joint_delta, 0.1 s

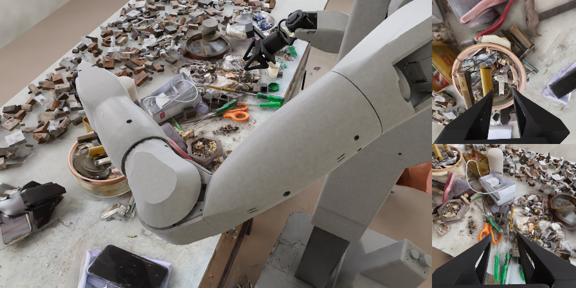R joints 18 -29 8 126 -13 -54 11, 452 -191 180, 65 30 -69, 47 -88 6, 46. L joints 50 50 -62 -82 -23 -8 82, 621 300 168, -2 -3 -100, -81 59 0, 37. Camera 52 754 904, 32 -59 -74, -88 -48 0

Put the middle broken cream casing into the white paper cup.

R353281682482238493323490 L500500500500500500500501
